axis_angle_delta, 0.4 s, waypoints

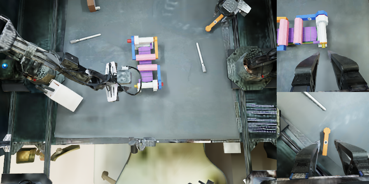R 212 -324 101, -29 33 -90, 63 77 8, 35. L -84 75 100, 4 -64 -77, -100 -5 -1, 19. Camera -291 28 1039, 18 1 -98, -1 -100 -1

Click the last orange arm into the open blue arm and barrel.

right position: 5.6 -5.7 -1.1; rotation: 0.30 0.71 -0.64 14.4; gripper: 3.6
left position: 0.0 0.0 0.0; gripper: 1.9
